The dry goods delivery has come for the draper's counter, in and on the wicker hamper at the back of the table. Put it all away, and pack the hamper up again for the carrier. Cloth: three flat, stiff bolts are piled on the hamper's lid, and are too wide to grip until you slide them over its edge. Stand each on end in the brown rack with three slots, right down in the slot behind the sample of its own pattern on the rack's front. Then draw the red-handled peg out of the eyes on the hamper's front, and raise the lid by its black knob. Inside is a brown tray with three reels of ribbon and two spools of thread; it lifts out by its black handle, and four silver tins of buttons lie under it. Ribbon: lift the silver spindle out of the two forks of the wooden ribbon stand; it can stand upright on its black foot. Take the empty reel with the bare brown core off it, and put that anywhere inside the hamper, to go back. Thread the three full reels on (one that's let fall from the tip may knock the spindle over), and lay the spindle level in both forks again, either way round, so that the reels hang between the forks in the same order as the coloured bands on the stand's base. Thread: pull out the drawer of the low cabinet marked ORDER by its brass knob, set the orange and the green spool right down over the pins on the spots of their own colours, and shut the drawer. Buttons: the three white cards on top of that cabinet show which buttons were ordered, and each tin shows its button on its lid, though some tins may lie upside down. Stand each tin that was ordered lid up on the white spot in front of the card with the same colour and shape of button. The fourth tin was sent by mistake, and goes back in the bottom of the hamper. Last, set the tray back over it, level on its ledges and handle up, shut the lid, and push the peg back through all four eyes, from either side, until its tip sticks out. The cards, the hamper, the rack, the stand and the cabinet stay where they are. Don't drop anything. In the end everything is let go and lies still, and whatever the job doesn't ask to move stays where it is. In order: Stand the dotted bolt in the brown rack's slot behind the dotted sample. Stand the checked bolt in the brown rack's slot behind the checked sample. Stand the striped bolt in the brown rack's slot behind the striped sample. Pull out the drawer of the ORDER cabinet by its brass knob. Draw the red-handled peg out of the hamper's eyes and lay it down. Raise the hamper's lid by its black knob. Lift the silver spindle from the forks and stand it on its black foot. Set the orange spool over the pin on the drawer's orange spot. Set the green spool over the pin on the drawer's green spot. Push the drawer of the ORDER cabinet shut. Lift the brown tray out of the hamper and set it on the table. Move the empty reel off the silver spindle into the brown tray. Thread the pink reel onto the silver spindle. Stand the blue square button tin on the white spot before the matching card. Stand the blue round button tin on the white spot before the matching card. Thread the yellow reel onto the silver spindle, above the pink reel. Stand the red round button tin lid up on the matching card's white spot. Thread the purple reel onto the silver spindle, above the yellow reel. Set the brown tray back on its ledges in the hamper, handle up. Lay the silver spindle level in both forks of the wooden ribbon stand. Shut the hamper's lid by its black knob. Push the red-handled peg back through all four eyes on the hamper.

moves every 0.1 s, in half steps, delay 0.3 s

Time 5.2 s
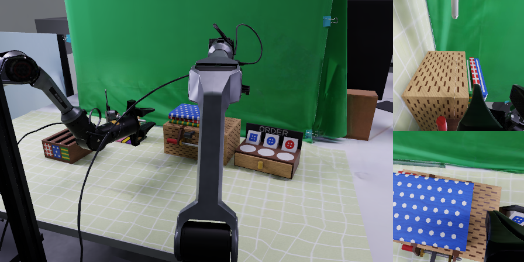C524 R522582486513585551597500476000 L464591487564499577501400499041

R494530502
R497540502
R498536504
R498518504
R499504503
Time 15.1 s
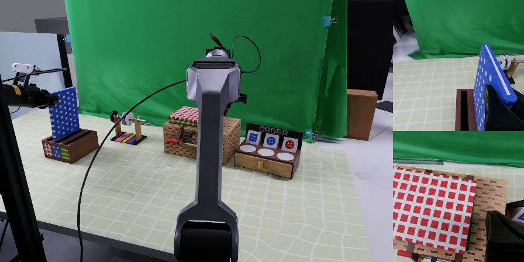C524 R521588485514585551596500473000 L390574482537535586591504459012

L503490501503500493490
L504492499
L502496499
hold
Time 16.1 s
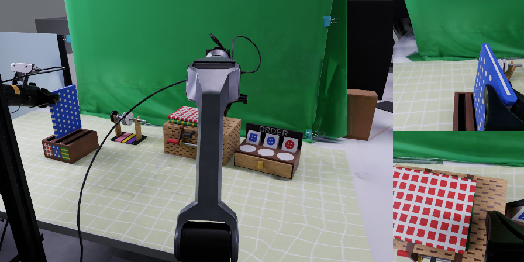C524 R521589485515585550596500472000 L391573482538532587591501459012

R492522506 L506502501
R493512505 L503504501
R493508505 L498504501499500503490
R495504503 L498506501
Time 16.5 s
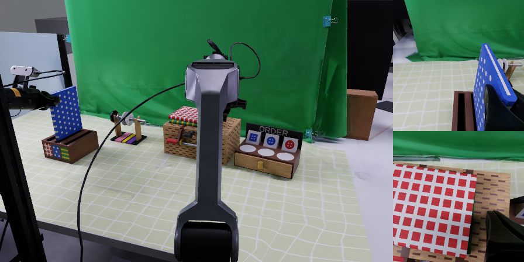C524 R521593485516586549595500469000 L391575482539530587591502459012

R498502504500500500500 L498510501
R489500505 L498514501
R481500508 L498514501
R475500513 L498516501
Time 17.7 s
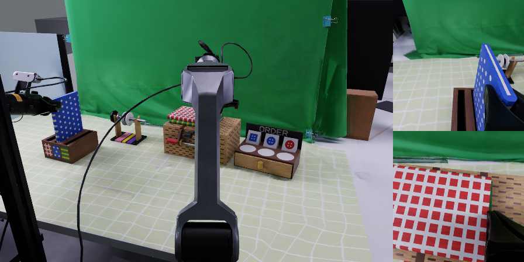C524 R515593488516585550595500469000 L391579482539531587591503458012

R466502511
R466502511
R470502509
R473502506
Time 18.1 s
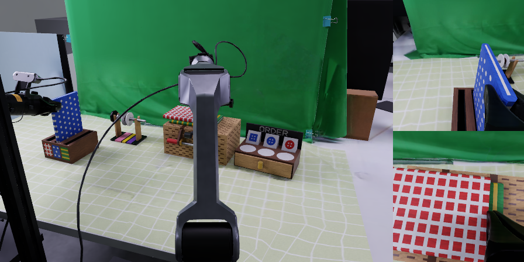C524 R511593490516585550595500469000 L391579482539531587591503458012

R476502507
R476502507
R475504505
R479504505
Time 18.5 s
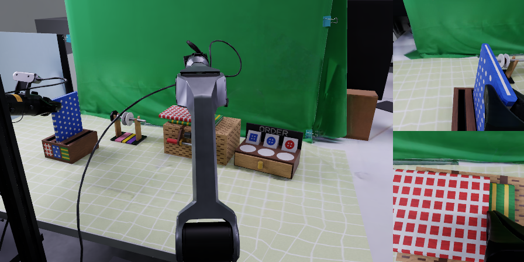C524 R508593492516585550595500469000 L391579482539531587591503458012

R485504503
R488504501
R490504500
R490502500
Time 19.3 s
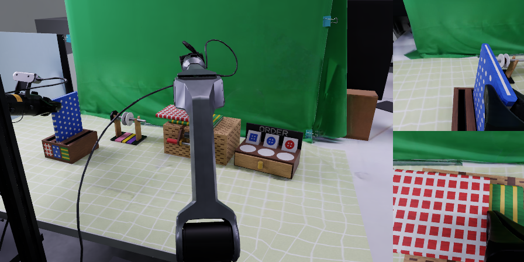C524 R505593493517585550595499469000 L391579482539531587591503458012

hold
hold
hold
R522484492 L496520501500498500490
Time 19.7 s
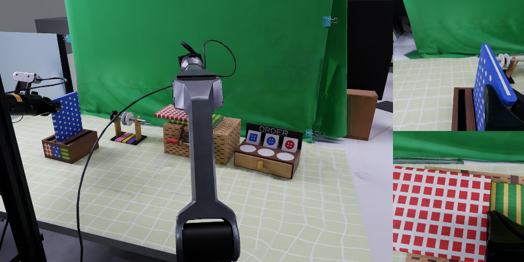C524 R504594493517586549595499469000 L391579482539531587591503458012

R543468485501500502500 L494542502
R562472477 L492558503502496499490
R581478469504498502500 L492560503
R590492465504496499500 L494536502
R588500466506494498500 L497512502
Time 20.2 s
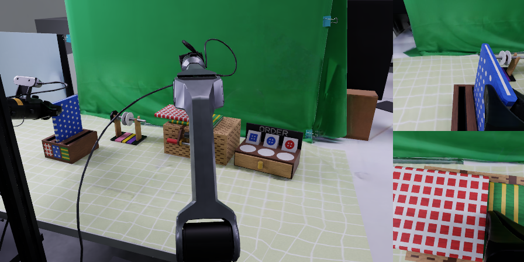C524 R506592492516586549595499470000 L391584482539532587591502459012

R560496478506496498500 L498498501503500501515
R535492491506498501500 L500500500501500502515
R514488500506498501500 L499500498500500500512
R507488500 L499504498
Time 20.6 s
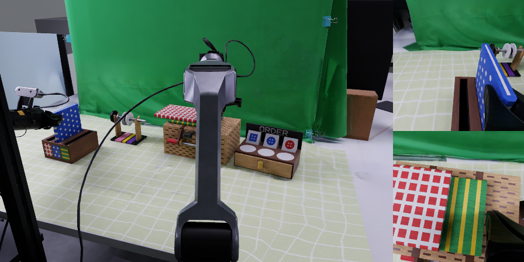C524 R518592486515586549596500472000 L390590482538530587591502460013

R510488500 L499506498
R510488500 L501506497
R510490500 L501506497
R507494500 L502504496
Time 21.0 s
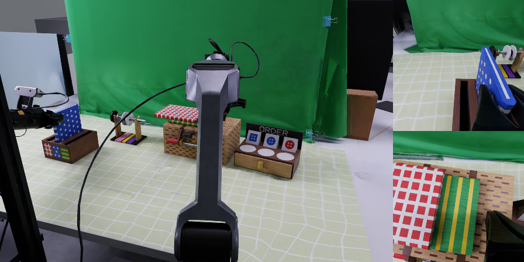C524 R520592486514586549596500473000 L390589482538529588592502460025

L505504497
R497502499 L497484478497502502500
R494506499497500499500 L488462462
R494504499 L482444449
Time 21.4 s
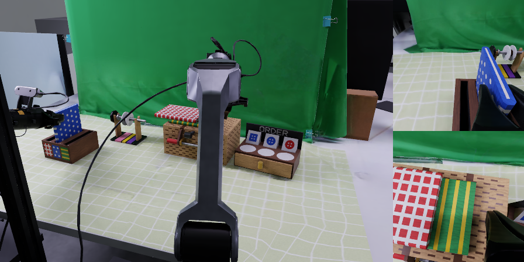C524 R521591486514585551596501473000 L390589482538529588592502460025

R494504499 L481440448
R494504499 L508452458490502490500
R494504499 L535458473487502477500
R494504499 L561470494482502466500
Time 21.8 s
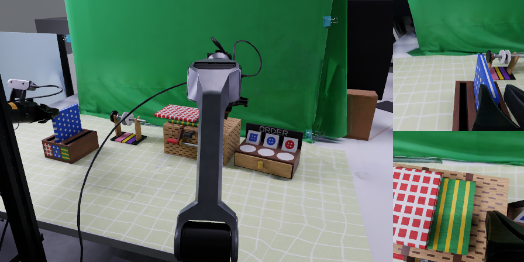C524 R521591486514585551596501473000 L388581477538529588591503459025

R494504499 L577478506481502462500
R497502499 L582480514481500458500
L585482517479500456500
L555488513485500471500
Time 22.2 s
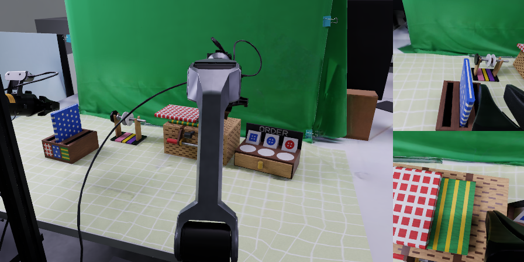C524 R521591486514585551596501473000 L394575473543530585590490458025

L555488513487500470500
L565486516485502464500
L580486521481502455500
L584486523482502452500
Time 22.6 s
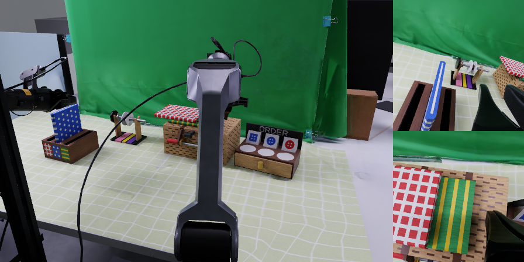C524 R521591485514585550596500473000 L406573475550529582586467460025

L585492522482502452500
L585498522482500452500
L585504522480500453507
L582508521480500453507
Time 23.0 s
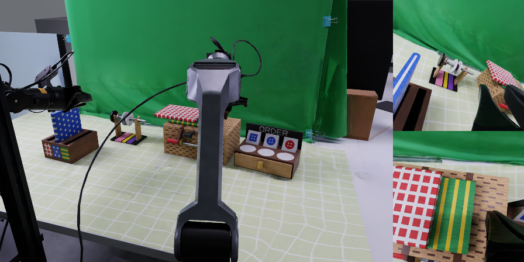C524 R521591485514585550596500473000 L418573478556526579576446463025

L581518519480502453507
L579524516480502453500
L577526517483504454506
L577526520483504454500
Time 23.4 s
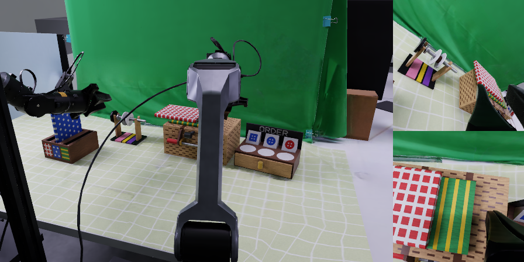C524 R521591485514585550596500473000 L431576481561521576561426472032

L578526522483502454500
L578524522483504454500
L555512513489502466500
L547510512488502469500
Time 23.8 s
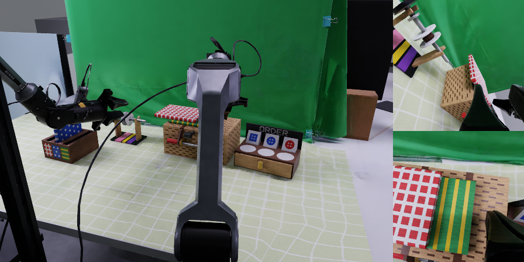C524 R521591485514585550596500473000 L443583485566515574541411481038

L545510513490502471500
L548512513490502471500
L535506508494502480500
L529504507495500482500
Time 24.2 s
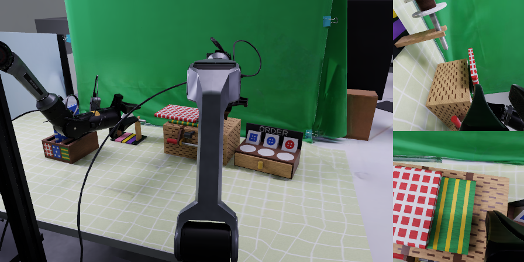C524 R521591485514585550596500473000 L452588487568508572523403489038

L525502507496500483500
L525504507496500483500
L523504506495502486500
L521502505497502488500
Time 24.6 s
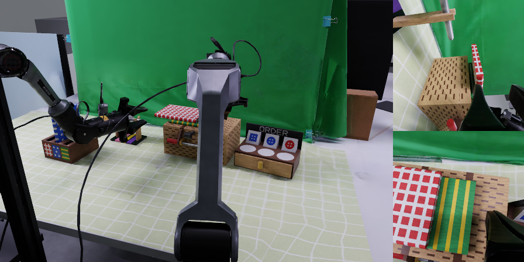C524 R521591485514585550596500473000 L457590489569505572513401494038

L521502505497500488500
L521502502499500488500
L518500502499500488500
L513496501499502491500
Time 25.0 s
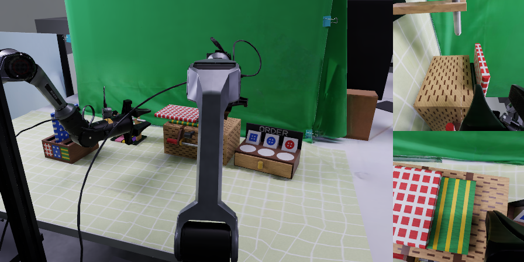C524 R521591485514585550596500473000 L460592491569503572507400497038

L510494500
L509492499
L506494498
L506494498
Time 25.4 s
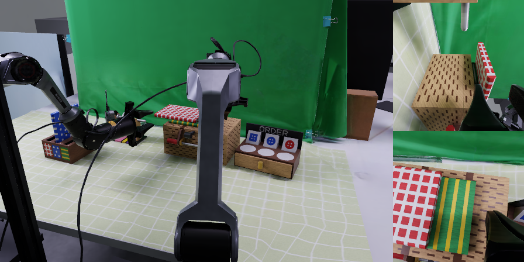C524 R521591485514585550596500473000 L462594491569501572502400499038

L506494498
L506494498
L504496499
L503498498
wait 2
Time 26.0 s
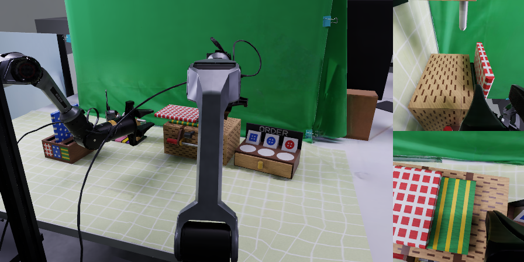C524 R521591485514585550596500473000 L462593492569500572501400499038

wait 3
L512502511501498502500
L527504522501496504500
L536504531501496504492
L535508534499494506492
L532510536496494505495
L533510538496494505500
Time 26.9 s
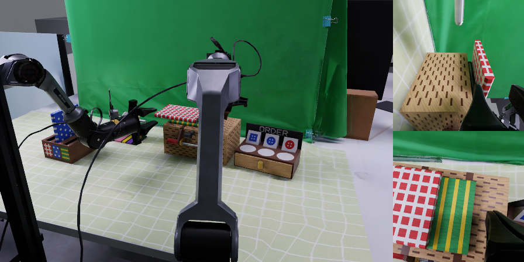C524 R521591485514585550596500473000 L466592493569498572500400497037

L521510527496496505500
L509512513496496505500
L499512506496498505500
L498510504
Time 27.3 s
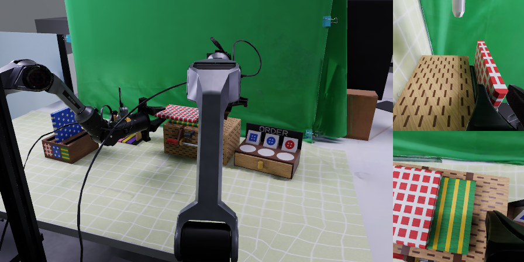C524 R521591485514585550596500473000 L472592498568498573500400497031

L498508504498498504469
L498508504498498504469
L498506504499498503484
L497502502501498502489
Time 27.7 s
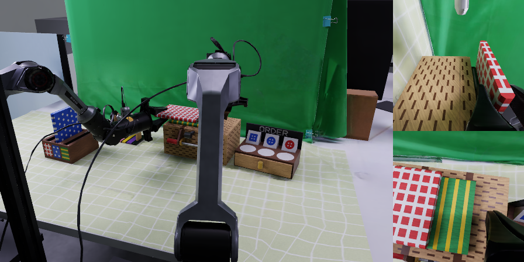C524 R521591485514585550596500473000 L473593499568499574501400498024

L497500502501498502489
L498500501501498502489
L485468503
L469436504504500502490
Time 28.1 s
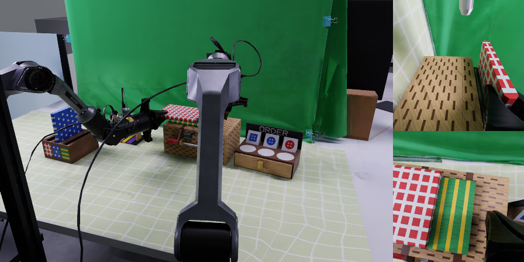C524 R521591485514585550596500473000 L473593499567500574502400499012

L447412497508500512490
L432394493514498520490
L423390487521500527490
L423398483524500535490
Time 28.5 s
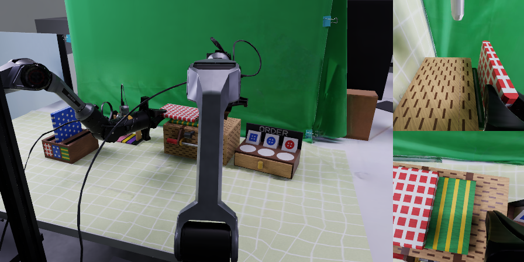C524 R521591485514585550596500473000 L470591499567503574506400500012

L420408479524502539490
L420414479524502539490
L419414481524502539490
L420414479524500539490
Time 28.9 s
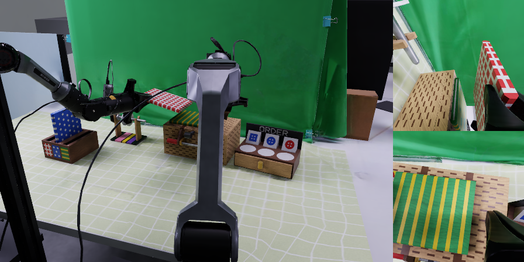C524 R521591485514585550596500473000 L458577498565509575524403492012

L424412477524502539490
L426412478523506537490
L425422479525504536490
L420430482527500535490
